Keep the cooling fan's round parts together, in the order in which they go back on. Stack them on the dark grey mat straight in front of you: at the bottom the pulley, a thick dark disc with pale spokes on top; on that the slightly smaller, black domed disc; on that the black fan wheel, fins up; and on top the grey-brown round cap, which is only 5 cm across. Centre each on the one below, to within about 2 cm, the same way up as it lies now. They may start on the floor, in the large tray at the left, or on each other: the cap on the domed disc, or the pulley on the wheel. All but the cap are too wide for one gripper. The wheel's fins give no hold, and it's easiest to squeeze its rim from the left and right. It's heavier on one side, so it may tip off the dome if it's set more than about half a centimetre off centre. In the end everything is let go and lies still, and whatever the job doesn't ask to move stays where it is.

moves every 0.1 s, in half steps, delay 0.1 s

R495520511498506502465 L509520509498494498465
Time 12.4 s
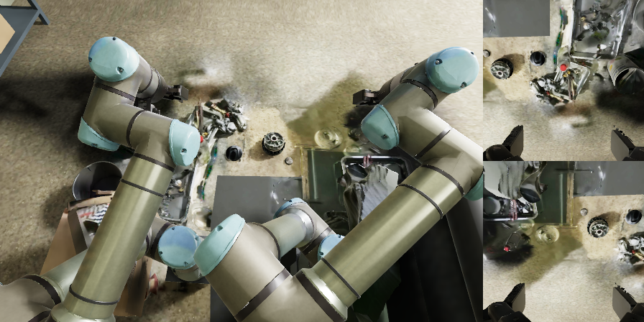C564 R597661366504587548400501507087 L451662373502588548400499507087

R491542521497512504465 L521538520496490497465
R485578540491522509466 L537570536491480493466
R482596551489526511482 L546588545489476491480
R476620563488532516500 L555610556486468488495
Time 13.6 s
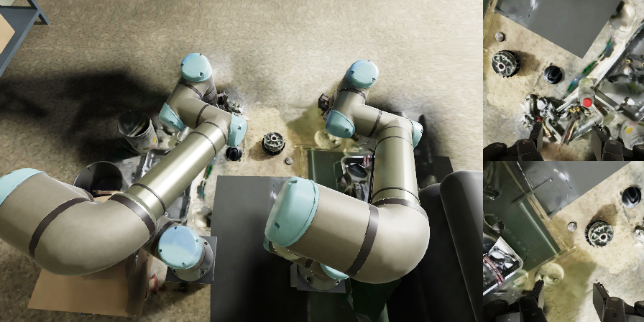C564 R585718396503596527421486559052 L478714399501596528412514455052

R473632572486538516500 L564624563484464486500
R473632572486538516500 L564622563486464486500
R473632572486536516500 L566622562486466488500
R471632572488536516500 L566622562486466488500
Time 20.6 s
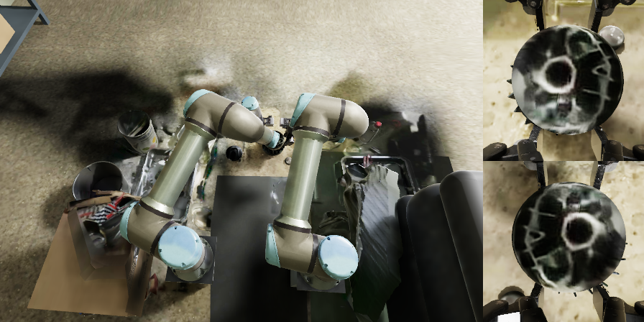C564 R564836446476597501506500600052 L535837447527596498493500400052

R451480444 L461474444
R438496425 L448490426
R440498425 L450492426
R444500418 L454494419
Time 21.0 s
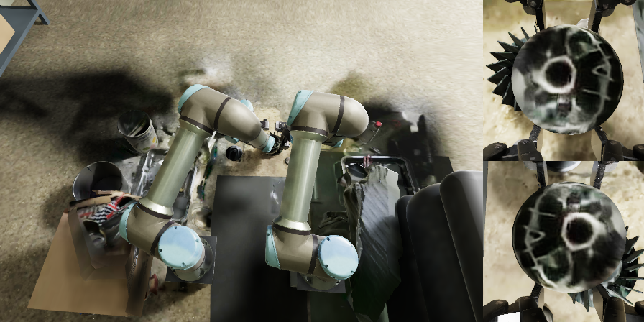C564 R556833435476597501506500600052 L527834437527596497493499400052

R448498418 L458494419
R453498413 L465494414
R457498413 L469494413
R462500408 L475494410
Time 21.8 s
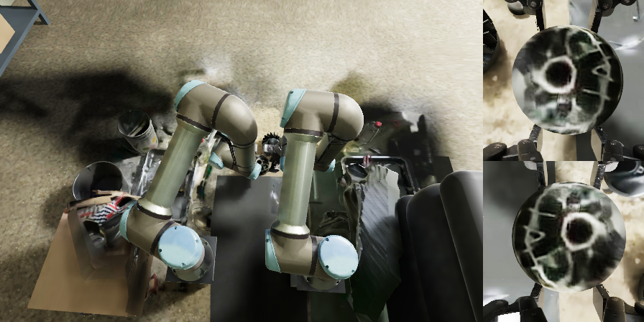C564 R541834402476597501506500600052 L512834404527596497493499400052

R455500413 L467496413
R456520423 L468516423
R459540429 L471538429
R470570449 L482566450
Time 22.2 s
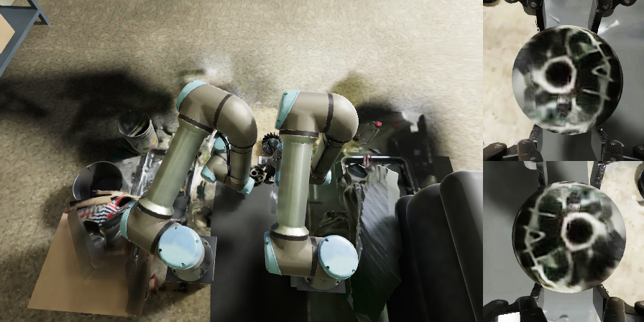C564 R534836387476597502506500600052 L505836389527596498493500400052

R480582466 L492578469
R488576487 L503572490
R491562495 L503558496
R494532499 L506528499
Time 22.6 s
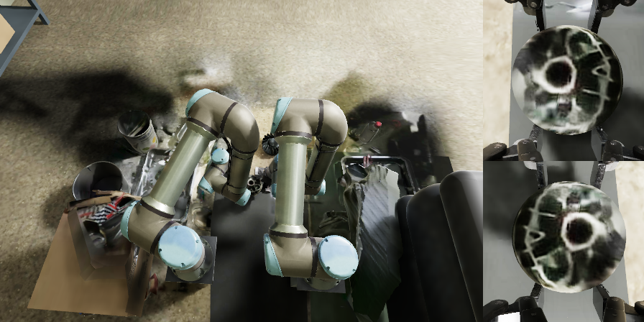C564 R531849382476597502506500600052 L502850383527596498493500400053

R494514501 L508510501
R496498500 L508496501
R496498500 L508496501
R496498500 L508496501
R496498500 L508496501
R496498500 L508496501
R496498500 L508496501
R494498501 L508496501
R494498501 L508496501
R496498500 L508496501
R496498500 L508496501
R496498500 L508496501
R496508500 L508506503
R496520502 L508518503
R496522502 L508520503
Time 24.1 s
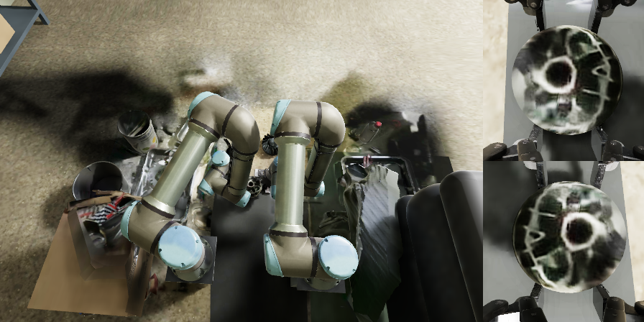C564 R531853381476597502506500600052 L502853383527596498493500400053

R496518500 L508514503
R500508500 L506504501
R504504501 L502502502
R508500501 L498498502
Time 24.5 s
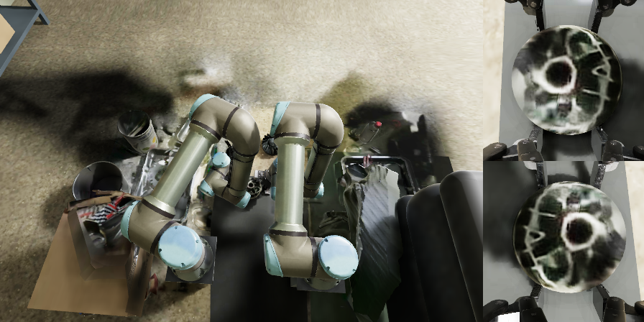C564 R531856382476597502506500600052 L502856383527596498493500400053

R510500499 L492500501
R514500498 L486500500
R518500498 L482500500
R514500500 L486498500
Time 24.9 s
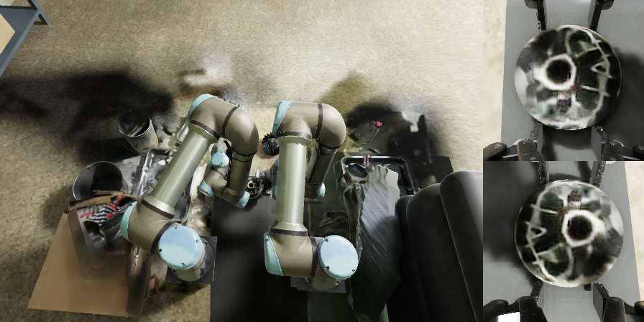C564 R533856381476597502506500600052 L501856384528596498492500400052

R508500499 L492500499
hold
hold
hold
R502478500500500500460 L498474498
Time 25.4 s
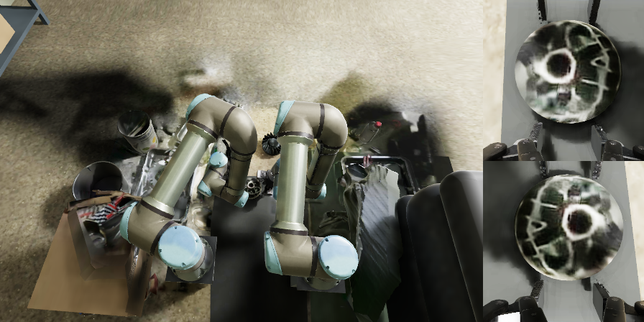C564 R534856381476597502506500600052 L500856384528596498492500400052

R502456500500500500460 L500452498
R487432522490508501460 L492430533502510504500
R471426542480514502474 L484430566503518508500
R447444575464526504490 L468448615506532513500
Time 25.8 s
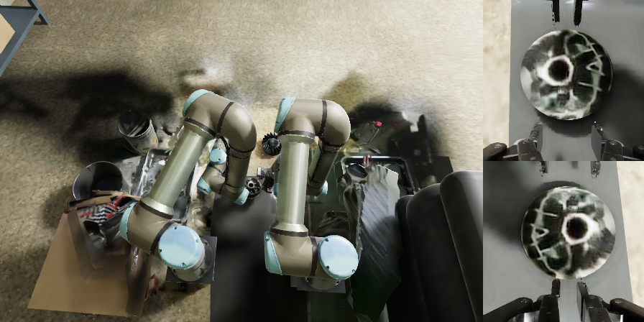C564 R533848383475597499508504600015 L499848386526596497489500401052

R437466590456532505500 L462470636508540515500
R426482604450538506500 L458486652510546517500
R426480602450538506500 L458486650508544517500
R426482600448538506500 L458486652508544517500
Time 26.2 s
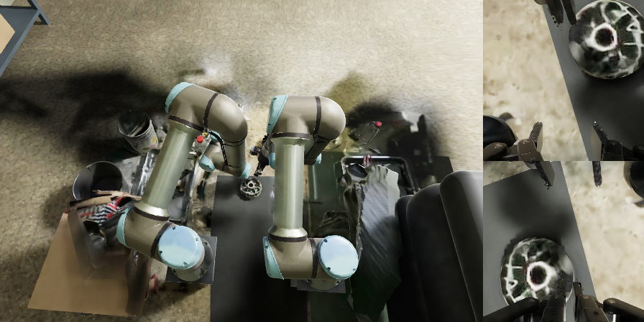C564 R522842399469593478527531591009 L492843409516599496465502406052

R427484598449538508500 L456486651508544517500
R432486589455534508500 L461488638508542515500
R439488580458532505500 L463492623506538513500
R453492560468524504500 L471494594505528509500
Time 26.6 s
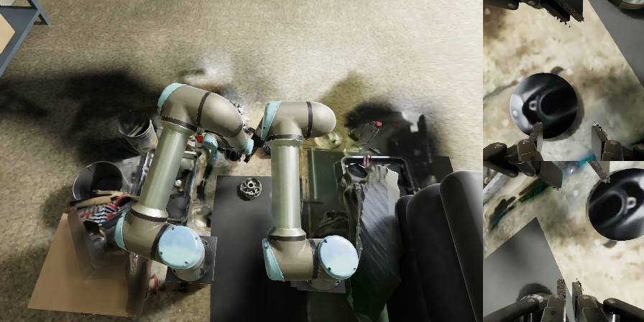C564 R509839416458581459544558569009 L485841436505600498441501420052

R463492547476518503500 L477496573505522507500
R481496523488508501500 L488500536503510506500
R491498509496504500500 L496500517
hold
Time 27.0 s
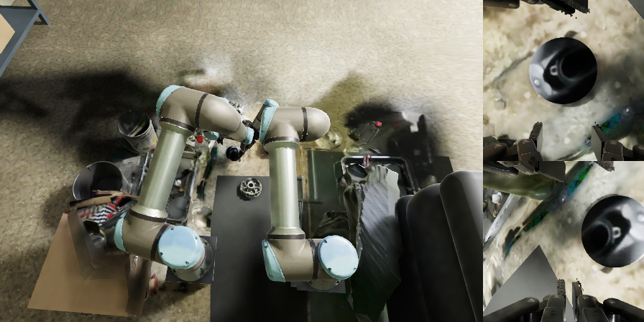C564 R503837424452574453549567556009 L481841448500600500431500427052

hold
R502498504
R502498504
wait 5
R502522502 L502522500
R504544501 L504546500
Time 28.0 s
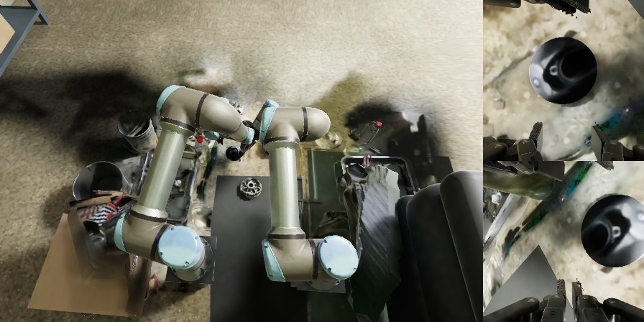C564 R503838424452574453549567556009 L481841448500600500431500427052

R506572501 L506572499
R506582497 L508580499
R502572500 L506568499
R500556500 L506552497
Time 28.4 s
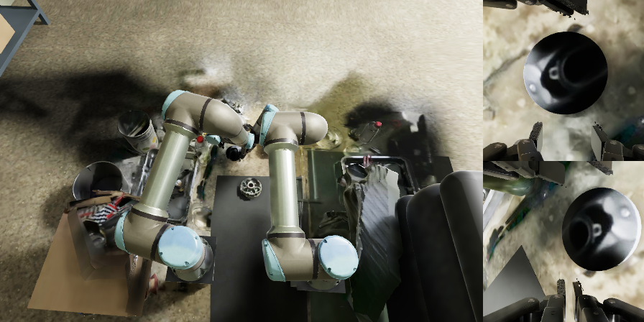C564 R504849424452574454549567556009 L482853448500600500431500427052

R498534500 L504530498
R496524499 L503520496
R494512501 L503508496
R492510501 L505504493
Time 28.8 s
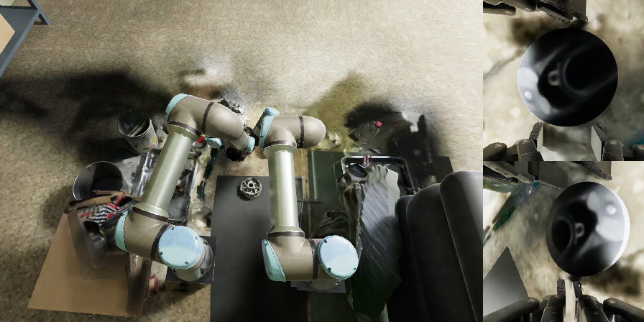C564 R504855425452574454549567556009 L483858447500600500431500427052

R492506501 L507502493
R492504501 L505502493
R492504501 L505500493
R492504501 L505500491
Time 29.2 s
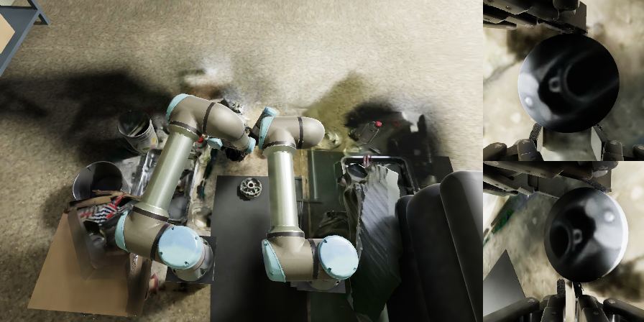C564 R503855426452575454549567556009 L484859446500600500431500427052

R494506499 L503500496
R494504499 L504498498
R496502499 L504498498
R496502499 L504498498
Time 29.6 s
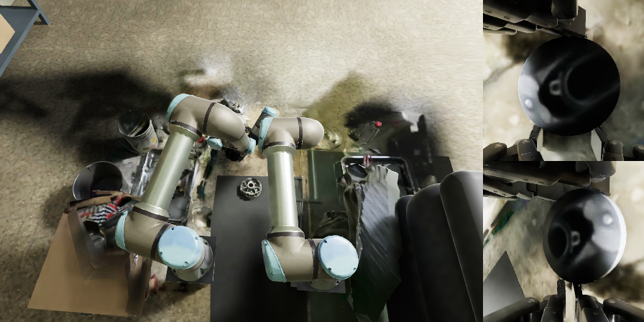C564 R502855426452574453549567556009 L484859446500600500431500427052

R496502499 L504498498
R496502499 L504498498
R496502499 L504498498
R496502499 L504498498
R496502499 L504498498
R496502499 L504498498
R496502499 L504498498
R496502499 L504498498
R496502499 L504498498
R496502499 L504498498500504498500
R496500500 L504500498500508498500
R496500500 L506498497500508498500
R496498500 L503498496
R494494503 L503496496
R494492503 L503492496
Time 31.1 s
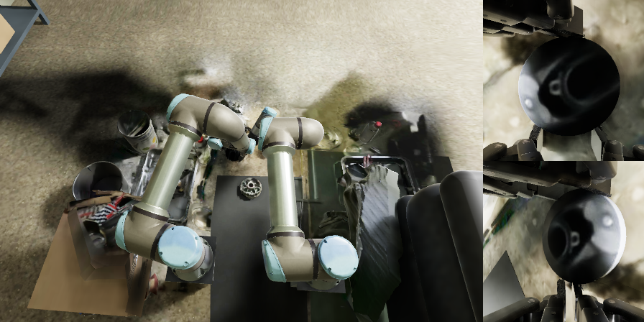C564 R502855426452574453549567555009 L484859446500600501429500429052

R494484503 L504484498
R496478502 L506478497
R496472502 L506474497
R496472502 L506472497
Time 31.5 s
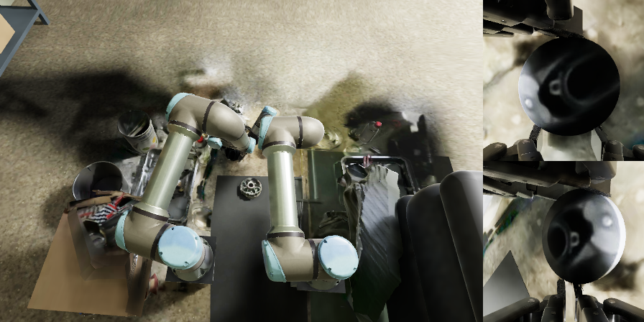C564 R502853426452574453550567555009 L484856446500600501429500430052

R496480502 L504482498
R497490504 L504490498
R494498503 L504498498
R494498503 L504498498
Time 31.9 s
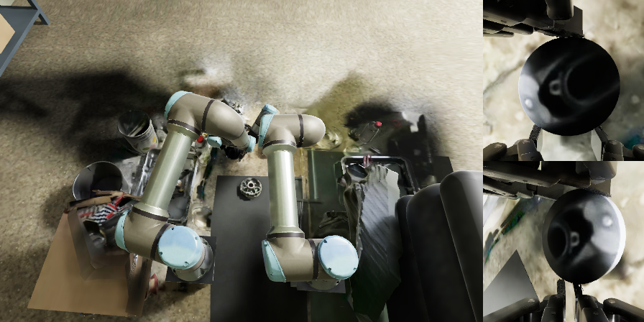C564 R502850426452574453550567555009 L484853446500600501429500430052

R494498503 L504498498
R496498502 L504498498
R496498502 L504498498
R494498503 L504498498
R495498505 L504498498
R495498505 L504498498
R496498502 L504498498
R496500502 L506498497
R496500502 L506498497
R496498502 L506498497
R496498502 L504498498
R496480500 L505480493
R498460496 L507460491
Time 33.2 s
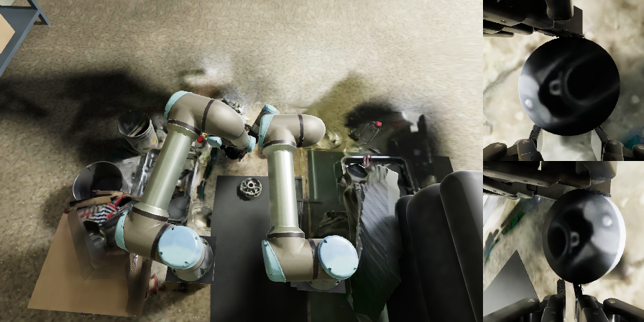C564 R502850426452574453550567555009 L484853446500600501429500430052

R509442475 L518442468
R518436453 L528438448
R531452424 L540452418
R536468413 L545468406
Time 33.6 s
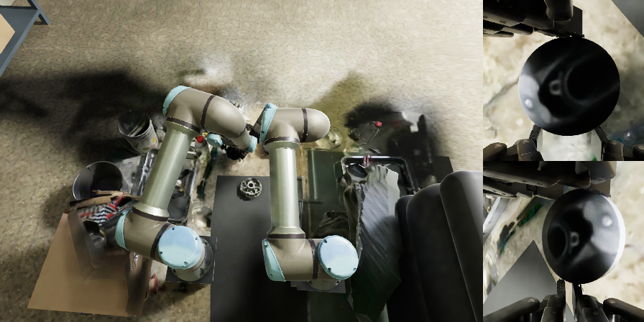C564 R505841419452574453550567555009 L487844439500600500429500430052

R542490400 L551488393
R542496400 L551494395
R542502400 L551500393
R542500400 L551500393
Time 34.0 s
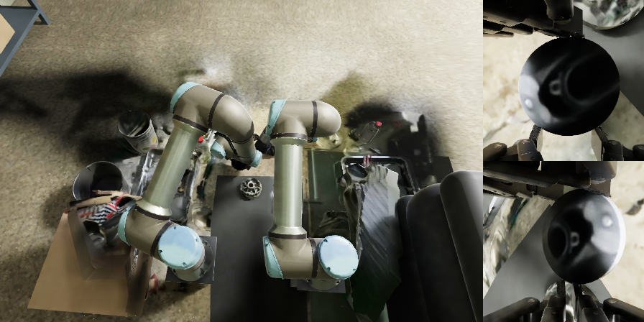C564 R513838401452574453550567555009 L495842421500600500429500430052

R542502400 L551500393
R542502400 L551500393
R537504407 L548502401
R534504415 L545502410
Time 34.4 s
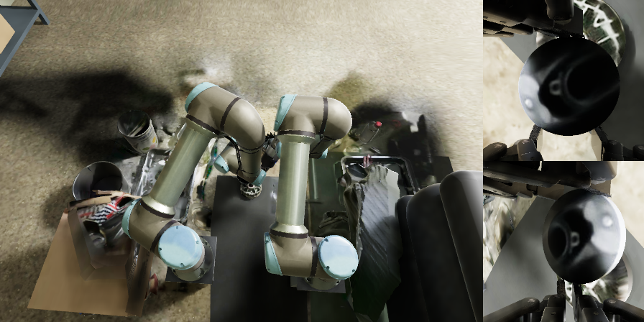C564 R521839382452574453550567555009 L503843402500600500429500430052

R523516443 L533516438
R514528464 L523528457
R502524488 L512524482
R499512494 L509510489
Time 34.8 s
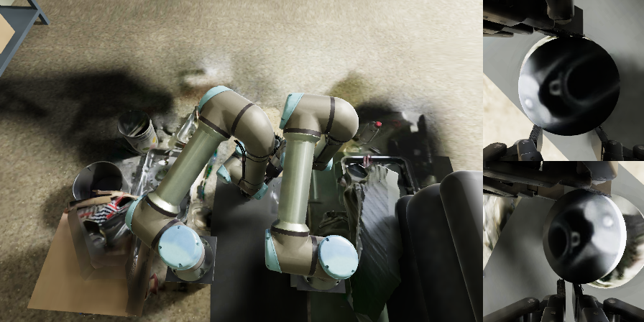C564 R526842372452574453550567555009 L507846391500600501429500430053

R496500502 L505500495
R496500502 L505500495
R496500502 L505500495
R496500502 L505500495
R496500502 L505500495
R496500502 L505500495
R496500502 L505500495
R496500502 L505500495
R496500502 L505500495
R496500502 L505500495
R496500502 L505500495
R499510504 L510510497
R501520506 L512520501
R501524506 L512522501
R499520504 L508518499
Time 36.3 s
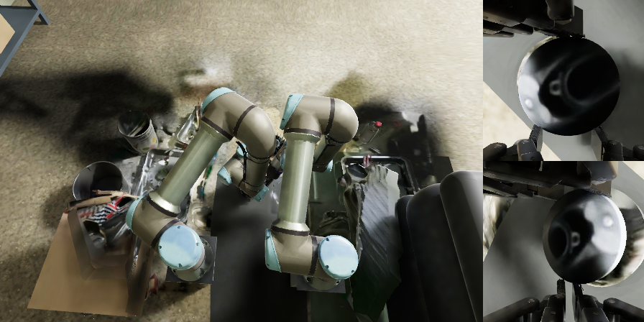C564 R526845371452574453550567555009 L508848391500600501429500430053

R498512500 L504508498
R500508498 L502506500
R501502496 L499500504
R503502492 L497500504
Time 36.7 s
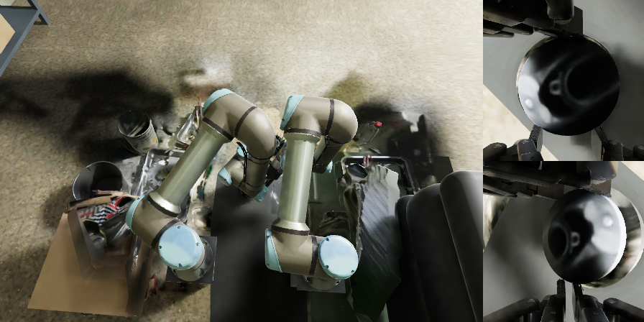C564 R527847372452574453549567556009 L508850391500600500429500430052

R508502487 L489500509
R512502484 L487500512
R509502489 L491500509
R503500494 L496500502
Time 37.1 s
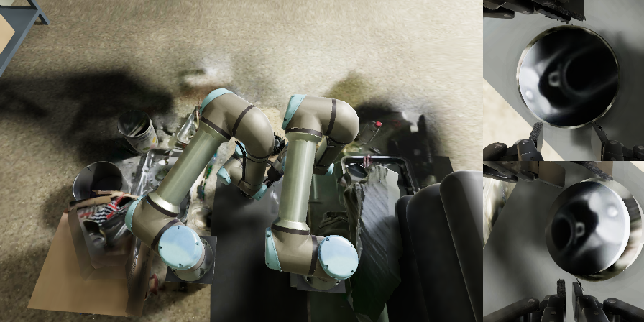C564 R528847370452574454549567556009 L507850393500600500429500430052

hold
hold
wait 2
R500478498498500500540 L500478500
R500456500498500500540 L500454500
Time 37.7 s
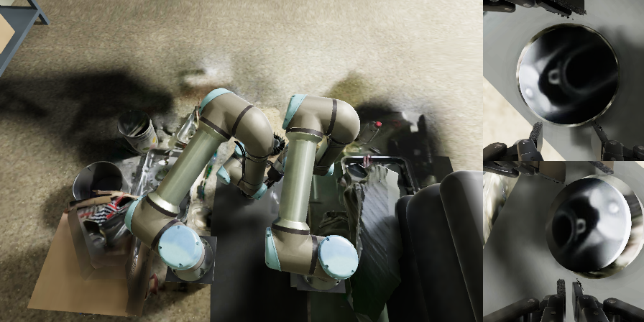C564 R528847369452574453549567556010 L507850393500600500429500430052

R511432521504494498540 L509430525498490498500
R521426540512490497529 L520424548497482494500
R542452581523482493516 L538446592495466489500
R556482610529476492500 L549470619494458485500
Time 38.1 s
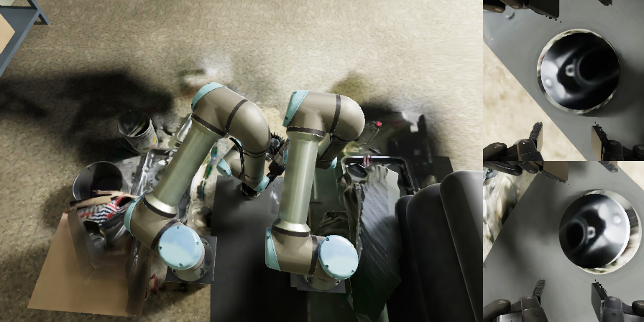C564 R531836374455577455548564560051 L509839398502600499434500425052

R567504635535472490500 L556490640492450481500
R567502633535470490500 L553496635492450483500
R563502631535472490500 L553498635492450483500
R563504633533470492500 L553498635492452483500
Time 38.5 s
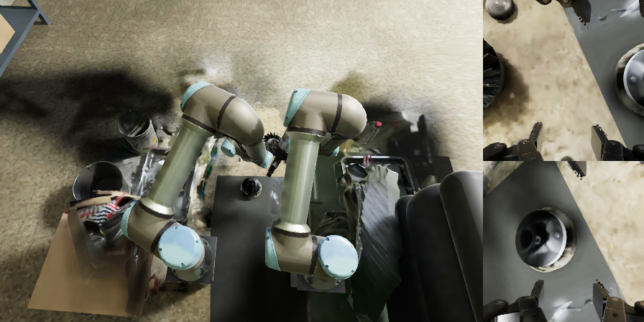C564 R542834397467588465539546580052 L519836422514599496460502408052

R563504631533472492500 L547498621492456483500
R565506633533470492500 L544498609494460485500
R568504629535472490500 L532500583495468491500
R570506628535472490500 L526500565497476492500
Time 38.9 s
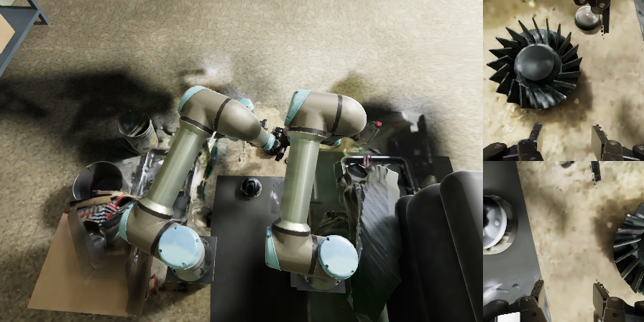C564 R554835422477595480525525594052 L527836444525597498486501401052

R568504612531474490500 L512500531498488496500
R561504603527476493500 L506500513
R548504577519482494500
R538504560516486496500
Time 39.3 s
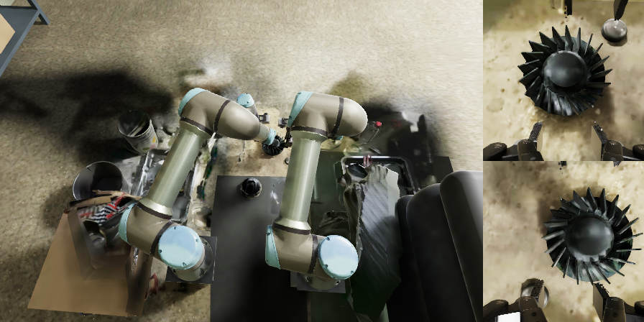C564 R566835442485599496510505599052 L530836450527596498494500400052

R520506528508494497500
R509504511
R500504498
R498504498
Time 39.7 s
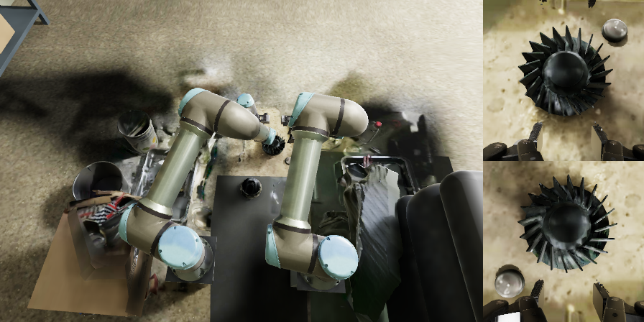C564 R570835448486599501506500600052 L530836450527596498494500400052

R498504498
R498504498
R498504498
R498504498
R498504498
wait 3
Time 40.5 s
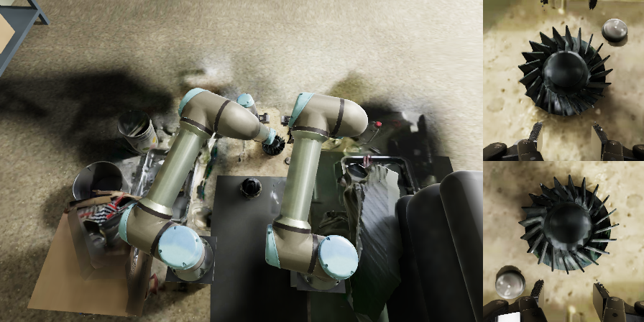C564 R570835448486599501506500600052 L530836450527596498494500400052

hold
R502520500 L502522500
R502542502 L504542501
R502556502 L504556501
R502554502 L506552501
R502548500 L504548501
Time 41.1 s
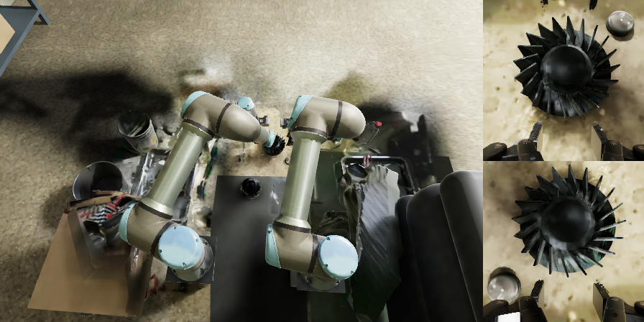C564 R570842448486599501506500600052 L530843450527596498494500400052

R502546500 L504544501
R502542502 L502542500
R500542502 L502542500
R498532500 L504534500
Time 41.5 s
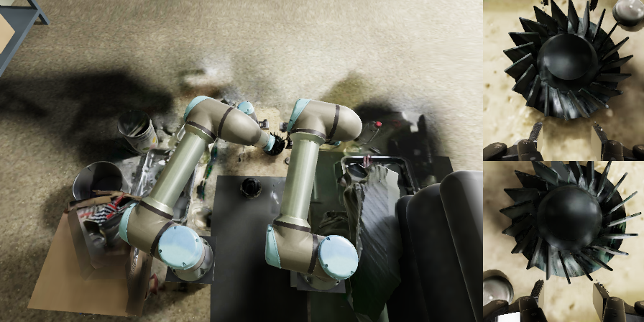C564 R570851448486599501506500600052 L530851450527596498494500400052

R496526499 L506524501
R494512501 L510510501
R492506501 L510504501
R492498501 L510500499
